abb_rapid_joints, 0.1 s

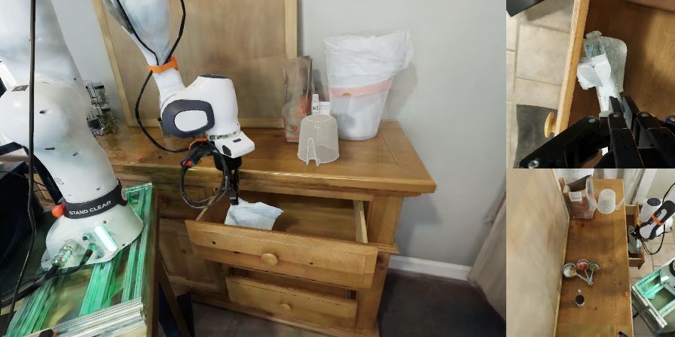R joints 4 4 -4 -168 -2 172 27, 328 7 -54, 1 1 -100, 40 91 1, 9. Camera 234 -586 355, 23 85 -47, 95 -31 -10
MoveAbsJ [4.0,3.7,-3.7,-168.2,-2.2,172.4,27.1], vmax, fine, tool0;
g_MoveTo 8.8;

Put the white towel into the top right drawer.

MoveAbsJ [1.6,17.3,-1.9,-163.6,-2.9,181.5,18.6], vmax, fine, tool0;
g_MoveTo 0.0;
